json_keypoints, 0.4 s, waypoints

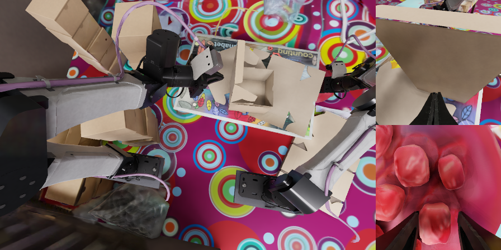R 476 -516 24, 34 3 -94, 16 -99 3, 43. L 298 -19 329, 29 -87 -40, -95 -32 2, 0. Camera 62 2 756, 19 10 -98, 16 -98 -8
{"right": {"points": [435.2, -519.1, 136.8, 471.4, -485.0, 23.1, 481.1, -547.0, 25.0]}, "left": {"points": [262.7, 85.0, 377.3, 288.2, -22.5, 329.5, 307.2, -16.0, 329.2]}}

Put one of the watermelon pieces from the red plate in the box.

{"right": {"points": [435.4, -517.2, 136.2, 469.7, -482.5, 22.1, 479.7, -545.4, 23.7]}, "left": {"points": [262.5, 85.1, 377.1, 288.0, -22.4, 329.2, 307.0, -16.0, 328.9]}}
